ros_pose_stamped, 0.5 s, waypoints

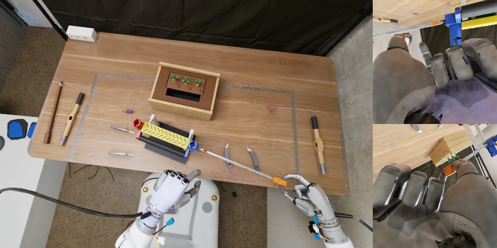R 345 -388 167, 32 81 -50, -94 35 -2, 17, tips -60 -147 228, -57 -173 229, -30 -142 132, -10 -145 128, 10 -152 121. L 337 -88 211, 41 -56 -71, 88 5 47, 19, tips -53 158 213, -52 186 215, -24 158 120, -4 160 116, 15 166 107. Camera 337 -46 882, 26 2 -96, 8 -100 0
right_pose: {position: {x: 0.3453, y: -0.3884, z: 0.1667}, orientation: {x: -0.497, y: 0.709, z: 0.277, w: 0.418}}
right_gripper: {position: 0.0171}
right_thumb: {thumb_x: -0.0598, thumb_y: -0.1471, thumb_z: 0.2282}
right_index: {index_x: -0.0572, index_y: -0.1733, index_z: 0.2291}
right_middle: {middle_x: -0.0301, middle_y: -0.1419, middle_z: 0.1320}
right_ring: {ring_x: -0.0095, ring_y: -0.1448, ring_z: 0.1283}
right_little: {little_x: 0.0097, little_y: -0.1518, little_z: 0.1208}
left_pose: {position: {x: 0.3370, y: -0.0880, z: 0.2110}, orientation: {x: 0.689, y: 0.619, z: -0.038, w: 0.376}}
left_gripper: {position: 0.0188}
left_thumb: {thumb_x: -0.0533, thumb_y: 0.1583, thumb_z: 0.2134}
left_index: {index_x: -0.0522, index_y: 0.1857, index_z: 0.2149}
left_middle: {middle_x: -0.0244, middle_y: 0.1576, middle_z: 0.1197}
left_ring: {ring_x: -0.0036, ring_y: 0.1595, ring_z: 0.1161}
left_little: {little_x: 0.0154, little_y: 0.1656, little_z: 0.1075}

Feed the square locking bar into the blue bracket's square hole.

right_pose: {position: {x: 0.3529, y: -0.3741, z: 0.1654}, orientation: {x: -0.500, y: 0.706, z: 0.282, w: 0.415}}
right_gripper: {position: 0.0000}
right_thumb: {thumb_x: -0.0599, thumb_y: -0.1469, thumb_z: 0.2283}
right_index: {index_x: -0.0572, index_y: -0.1732, index_z: 0.2291}
right_ring: {ring_x: -0.0095, ring_y: -0.1447, ring_z: 0.1284}
right_little: {little_x: 0.0097, little_y: -0.1519, little_z: 0.1207}
left_pose: {position: {x: 0.3370, y: -0.0880, z: 0.2111}, orientation: {x: 0.689, y: 0.619, z: -0.039, w: 0.375}}
left_gripper: {position: 0.0210}
left_thumb: {thumb_x: -0.0530, thumb_y: 0.1588, thumb_z: 0.2132}
left_index: {index_x: -0.0520, index_y: 0.1851, index_z: 0.2147}
left_ring: {ring_x: -0.0036, ring_y: 0.1596, ring_z: 0.1160}
